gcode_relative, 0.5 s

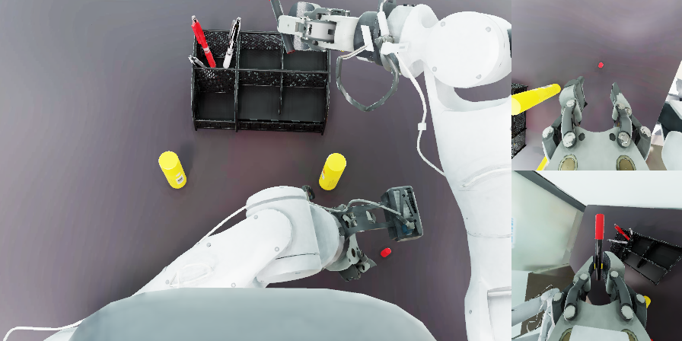R 573 -33 297, 36 81 -46, 41 -58 -71, 13. L 325 -163 89, 11 -53 -84, -98 -22 1, 45. Camera 172 -8 1010, 28 1 -96, 4 -100 0

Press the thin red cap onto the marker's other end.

T1 G91 G1 X2.2 Y-1.7 Z4.7 A1.0 B2.7 C-1.1 S0.0
T2 G91 G1 X-4.9 Y-12.3 Z-3.1 A2.2 B0.2 C-1.0 S46.3
